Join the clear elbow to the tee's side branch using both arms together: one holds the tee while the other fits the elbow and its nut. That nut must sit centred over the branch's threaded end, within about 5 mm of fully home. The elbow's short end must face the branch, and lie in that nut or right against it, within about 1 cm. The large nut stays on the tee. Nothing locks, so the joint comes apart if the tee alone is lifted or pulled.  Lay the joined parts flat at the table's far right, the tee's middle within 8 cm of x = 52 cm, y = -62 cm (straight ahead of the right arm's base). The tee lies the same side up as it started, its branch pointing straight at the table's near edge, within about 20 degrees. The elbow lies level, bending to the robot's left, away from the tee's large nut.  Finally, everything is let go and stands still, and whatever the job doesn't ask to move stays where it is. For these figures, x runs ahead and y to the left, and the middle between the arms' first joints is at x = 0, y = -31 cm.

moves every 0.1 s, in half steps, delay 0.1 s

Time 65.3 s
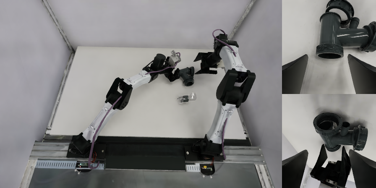C560 R587686403491595530499530405080 L560703407588533534538493408079

L528510503506498493500
L522508503505498495500
L520510501503500495500
L519506497
L517504496
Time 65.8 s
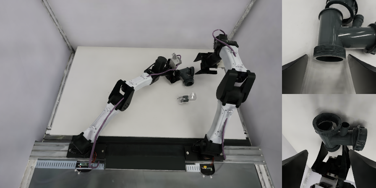C560 R587686403491595530499530405080 L562707408588532535539494408079

L513492497
L508482500505500497500
L509484498
L509484498
L509484498
L509484498
L509484498
L509484498
L509484498
L509484498
L509484498
L509486498
L507486498
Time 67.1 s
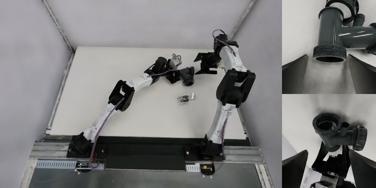C560 R587686403491595530499530405080 L563707408588531536539494408079

L504488499
L502488500
L502488500
L502488500
L502490500
L502490500
L502490500
L502490500
L502490500
L502490500
L502490500
L507472498503502497500
L512454495507504498500
L512456495507504498500
L509456496505504497500
L502474500
L497490505500500500500
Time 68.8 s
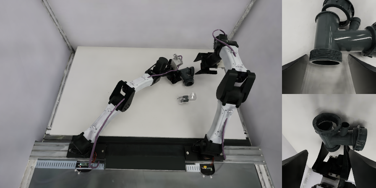C560 R587686403491595530499530405080 L564706407589530535538495408079

L495492505500500500460
L495492505500500500460
L495490505500500500460
L495490505500500500460
L495490505500500500460
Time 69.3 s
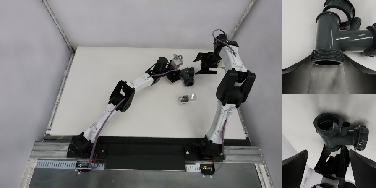C560 R587686403491595530499530405080 L564706407589530535538495408057

L495492505500500500460
L494482501492500498490
L490474498483500494490
L488472497479500493490
L487470495476502490490
L492460492477504486490
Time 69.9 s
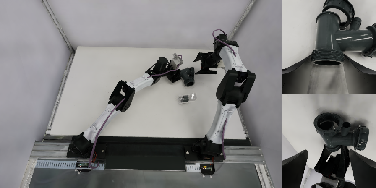C560 R587686403491595530499530405080 L565706406589530535539491408057

L493450494480504483490
L487426495483504477490
L481404495486504472490
L466388488491504469490
L456374485496504466490
